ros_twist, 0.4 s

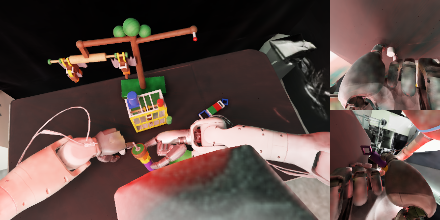R 276 60 149, -57 80 -17, -74 -42 52, 22, tips -42 -82 196, -40 -112 197, -23 -78 100, -3 -80 92, 15 -86 82. L 367 159 13, 0 0 -100, 49 -87 0, 41, tips -46 77 196, -45 127 198, -19 78 98, 0 79 93, 19 85 82. Camera 190 34 806, 35 -10 -93, -27 -96 0

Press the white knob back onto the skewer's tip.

right_twist: {linear: {x: 0.000, y: 0.000, z: 0.000}, angular: {x: 0.00, y: 0.00, z: 0.00}}
right_gripper: {position: 0.000}
right_thumb: {thumb_x: 0.000, thumb_y: 0.000, thumb_z: 0.000}
right_index: {index_x: 0.000, index_y: 0.000, index_z: 0.000}
right_middle: {middle_x: 0.000, middle_y: 0.000, middle_z: 0.000}
right_ring: {ring_x: 0.000, ring_y: 0.000, ring_z: 0.000}
right_little: {little_x: 0.000, little_y: 0.000, little_z: 0.000}
left_twist: {linear: {x: 0.000, y: -0.001, z: 0.000}, angular: {x: 0.00, y: 0.00, z: 0.00}}
left_gripper: {position: 0.000}
left_thumb: {thumb_x: 0.014, thumb_y: 0.025, thumb_z: -0.010}
left_index: {index_x: 0.011, index_y: -0.029, index_z: -0.008}
left_middle: {middle_x: 0.000, middle_y: 0.000, middle_z: 0.000}
left_ring: {ring_x: 0.000, ring_y: 0.000, ring_z: 0.000}
left_little: {little_x: 0.000, little_y: 0.000, little_z: 0.000}
